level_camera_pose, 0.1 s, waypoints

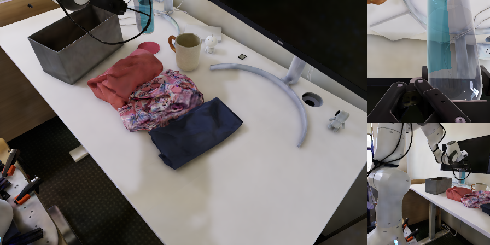R -126 369 850, 40 64 66, -85 -1 53, 65. Camera 582, 2 78 63, 100 -3 0
R468592462540564566415499553065

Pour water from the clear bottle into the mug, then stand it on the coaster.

R470603462541564564417499555025
